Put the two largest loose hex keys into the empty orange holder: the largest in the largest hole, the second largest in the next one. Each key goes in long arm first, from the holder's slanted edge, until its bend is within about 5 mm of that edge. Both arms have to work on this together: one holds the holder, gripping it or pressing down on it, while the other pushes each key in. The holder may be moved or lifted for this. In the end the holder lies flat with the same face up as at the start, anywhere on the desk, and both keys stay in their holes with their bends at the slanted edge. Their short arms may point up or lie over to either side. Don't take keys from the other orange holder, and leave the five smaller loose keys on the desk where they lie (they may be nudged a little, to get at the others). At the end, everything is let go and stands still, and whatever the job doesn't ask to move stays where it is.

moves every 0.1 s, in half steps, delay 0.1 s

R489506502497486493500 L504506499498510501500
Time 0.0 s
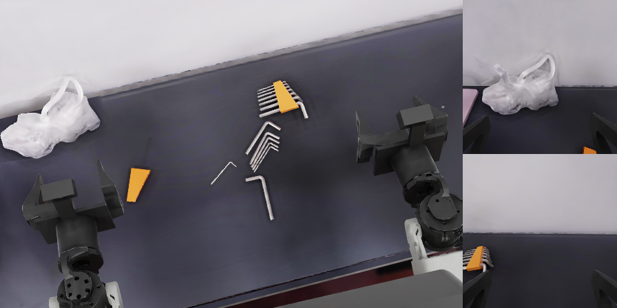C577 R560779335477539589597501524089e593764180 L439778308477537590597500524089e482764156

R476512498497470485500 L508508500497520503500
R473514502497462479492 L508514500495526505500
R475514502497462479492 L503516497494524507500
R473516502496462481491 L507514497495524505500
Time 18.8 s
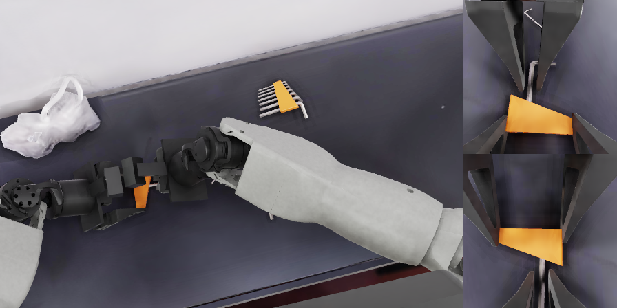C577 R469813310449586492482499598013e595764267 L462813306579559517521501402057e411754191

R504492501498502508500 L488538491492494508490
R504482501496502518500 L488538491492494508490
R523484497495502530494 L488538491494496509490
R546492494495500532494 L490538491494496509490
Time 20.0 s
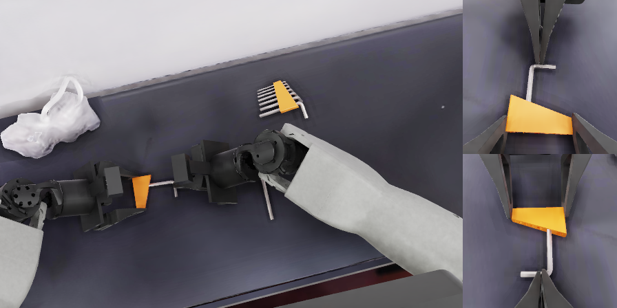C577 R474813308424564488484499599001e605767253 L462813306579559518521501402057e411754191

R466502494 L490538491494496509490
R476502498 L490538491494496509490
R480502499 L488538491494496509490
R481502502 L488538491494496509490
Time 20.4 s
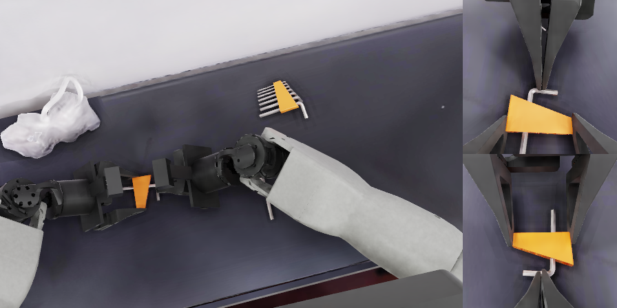C577 R469813307424564488484500599001e601768254 L462813306579559518521501402057e411754191

R482502500 L490536491494496509490
R488500499 L490538491494496509490
R490502500 L488538491494496509490
R486502499 L488538491494496509490
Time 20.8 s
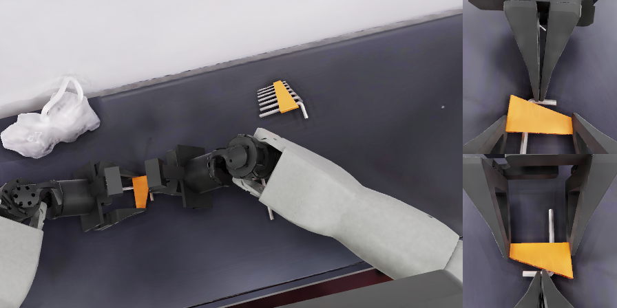C577 R467813307424564488484500599001e598768254 L462813306579559518521501402057e411754191

R480500497 L488538491494496509490
R482500498 L490538491494496509490
R484500498 L490538491494496509490
R484502498 L488538491494494509490
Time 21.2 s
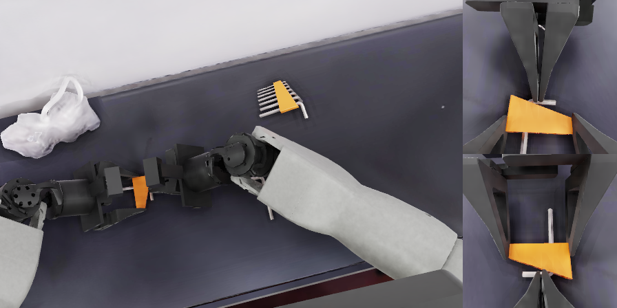C577 R467813307425565487484501599002e598768254 L462813306579559518521501402056e411754191

R484502498 L488538491494494509490
R484500496 L490538491492496508490
R484500496 L490538491492496506490
R484500496 L488536491494494507490
R484502496 L490538491494494507490
R484502496 L490538491494494509490
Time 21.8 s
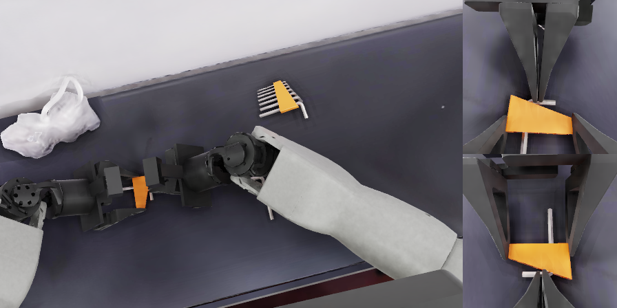C577 R466813307425565487484501599002e598768255 L462813306579559517521501402056e411754192

R484502496 L490538491492494508490
R484502496 L488538491492494506490
R498492500503500503507 L488538491492494508490
R512484501503500503507 L490538491494494509490
R524480502504484499510 L490538491492494506490
R536480502505468495507 L488538491494494507490
R543482516508464494508 L490538491494494507490
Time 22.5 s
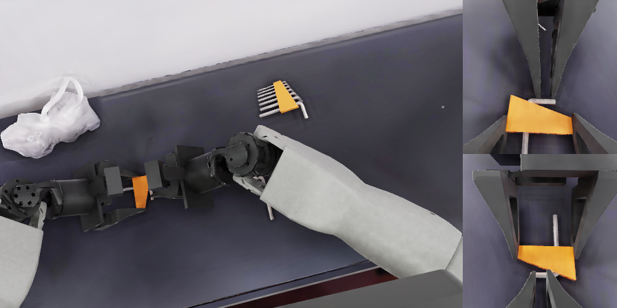C577 R468811304425564482476500597011e600767257 L462813306579559517521501402056e411754192

R542478530510466494505 L490538489494494509490
R541488528510464494500 L490536491494496509490
R541498520508462494500 L488538491492496508490
R541502520507462496500 L488538491492496508490
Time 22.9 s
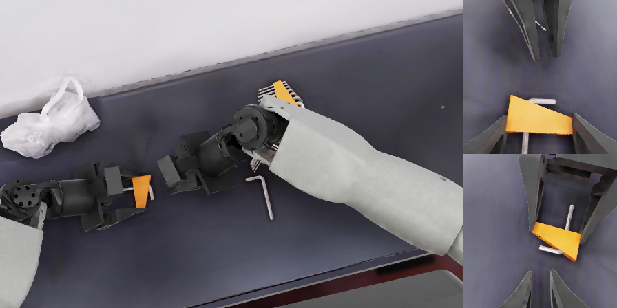C577 R476807307436568464449497586016e603760270 L462813306579559518521501402056e411754191

R542500522508462494500 L490538491494496507490
R542500524508464494500 L488538491494494507490
R540498524510464494500 L488538491494494509490
R540500522509464496500 L490536491494494509490
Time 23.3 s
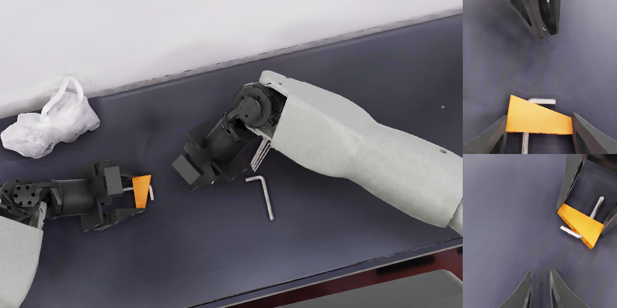C577 R483808309449571452428495569016e603756279 L462813306579559517521501402056e411754192

R543502520507462496500 L488538491494494509490
R543502520508462494500 L488538491494496507490
R540500522508464494500 L490538489494496507490
R536496521507464496500 L490538491494496509490
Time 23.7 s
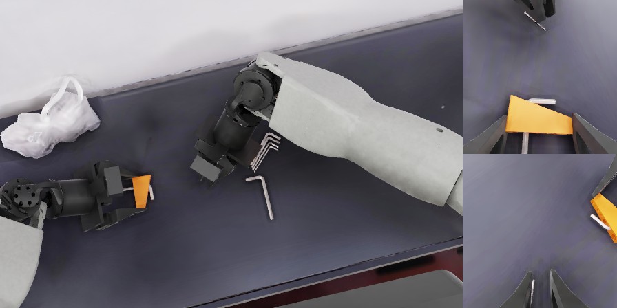C577 R491808310464575444413495550016e602752285 L462813306579559518521501402056e411754191

R537498519507462496500 L488538491492494508490
R537500517508462494500 L488536491492494508490
R535498516507462496500e496456552 L490538491492494508490
R533496518507462496500e499448559 L488538491494496509490
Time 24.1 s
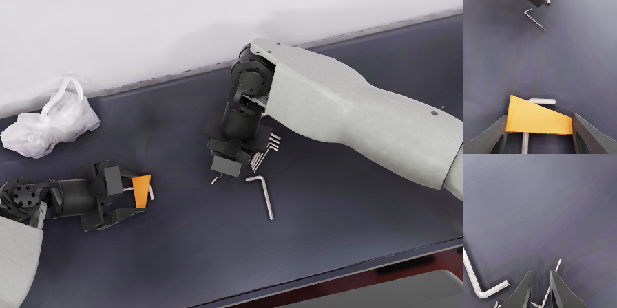C577 R499809312482578440403497525016e601747291 L462813306579559518521501402056e411754191

R539492526507462496500e499446557 L488538491494496507490
R529490534507478496500 L490538489494496507490
R524490528505482497500 L488538491494496509490
R526498512503478497500e500460535 L490538491492494508490
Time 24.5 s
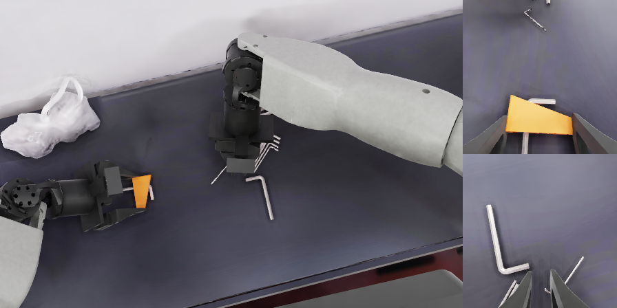C577 R504808315498581441400499502016e600739300 L462813306579559518521501402056e411754191

R525504506503476497500e501454541 L488538491492494508490
R515496514505486497500 L488538491492494508490
R510486527506492499500 L488538491494496509490
R512490519504490499500e501460531 L488538491494496509490
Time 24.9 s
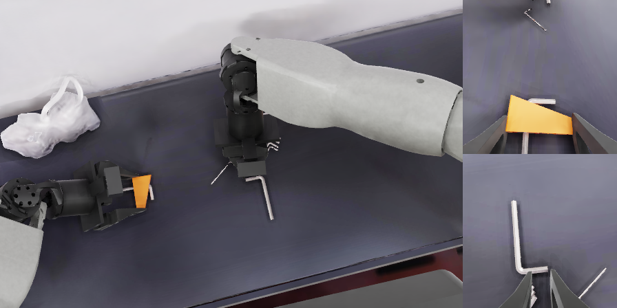C577 R508809314507581442401501490016e599734305 L462813306579559518521501402056e411754191

R519498508502484499500e500454537 L488538491494496509490
R520496513502484499500 L488538491494496507490
R511488523506486499500 L488538491494496509490
R505492515504492499500 L488538491492494508490
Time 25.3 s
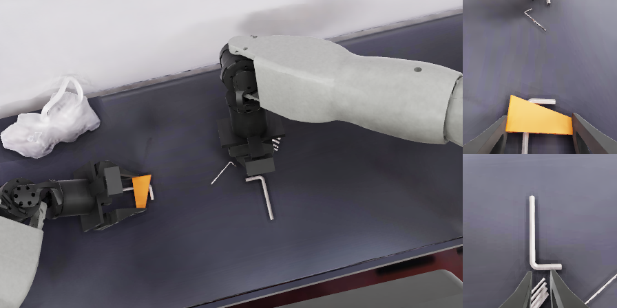C577 R511809316514582444402503480016e599728309 L462813306579559518521501402056e411754191

R503498505e497484512 L488538491492494508490
Re500486510 L488538491492494508490
R499496504 L490538491494496509490
R497494505 L490538491494496509490
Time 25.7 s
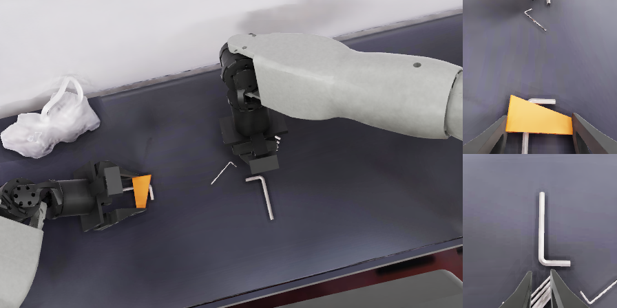C577 R513810316516582445403504478016e599726311 L462813306579559518521501402056e411754191

R497496503 L488536491492494508490
L488538491492494508490
L490538489494496507490
L488538489494496507490
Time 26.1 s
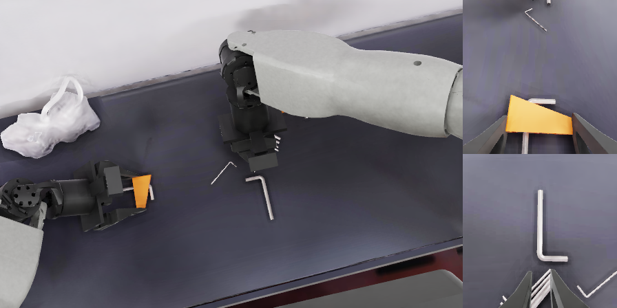C577 R512809317515582445402504478016e599726311 L462813306579559518521501402056e411754191

R505500481 L488538491494496509490
R511500463 L490538491492496508490
R510500465 L490538491492496508490
R519512474498502500500 L488538489494494509490
